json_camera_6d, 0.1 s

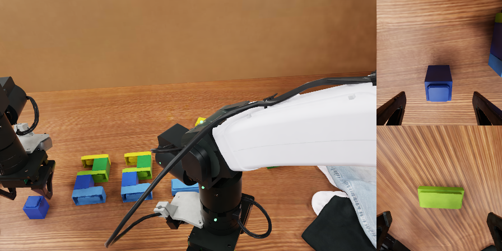R 56 206 496, 9 78 62, 41 -59 69, 93. L -312 136 590, 4 77 64, 100 -2 -4, 71. Camera 543, -3 -75 -66
{"right": {"position": [0.056, 0.206, 0.496], "rotation": [-0.909, -0.193, 0.370, 0.409, -0.595, 0.693], "gripper": 0.093}, "left": {"position": [-0.312, 0.136, 0.590], "rotation": [0.015, -0.638, 0.770, 0.999, -0.022, -0.038], "gripper": 0.071}}

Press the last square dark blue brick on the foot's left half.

{"right": {"position": [0.056, 0.206, 0.496], "rotation": [-0.909, -0.194, 0.369, 0.409, -0.594, 0.693], "gripper": 0.093}, "left": {"position": [-0.313, 0.157, 0.603], "rotation": [0.005, -0.656, 0.755, 1.000, -0.018, -0.023], "gripper": 0.070}}
